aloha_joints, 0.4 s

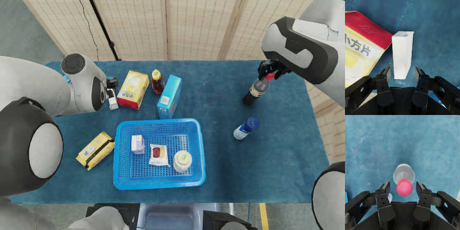R joints -2 15 -5 -109 2 123 -66, 607 -324 231, -1 1 -100, 22 -98 -1, 54. L joints 1 19 9 -137 -5 172 123, 559 353 82, 27 7 -96, -42 91 -5, 50. Camera 170 6 843, 36 4 -93, 11 -99 0
[0.011, 0.340, 0.153, -2.384, -0.094, 2.995, 2.149, 0.59, -0.037, 0.256, -0.086, -1.904, 0.034, 2.155, -1.147, 0.63]

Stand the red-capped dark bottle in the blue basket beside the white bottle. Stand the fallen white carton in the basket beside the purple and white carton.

[0.047, 0.422, 0.112, -2.365, -0.113, 3.064, 2.163, 0.54, -0.038, 0.263, -0.085, -1.898, 0.034, 2.154, -1.146, 0.04]
